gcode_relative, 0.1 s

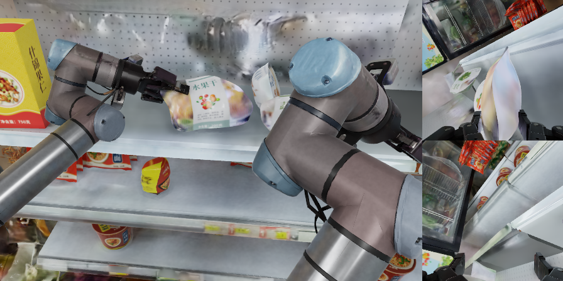R 343 -408 492, 56 -53 -64, 69 73 0, 88. L 507 79 420, 39 -83 -40, 36 54 -76, 50. Camera -250 -248 877, 76 25 -59, 31 -95 0

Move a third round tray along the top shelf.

T2 G91 G1 X0.3 Y-0.7 Z-1.7 A1.9 B-3.9 C-2.4 S10.6
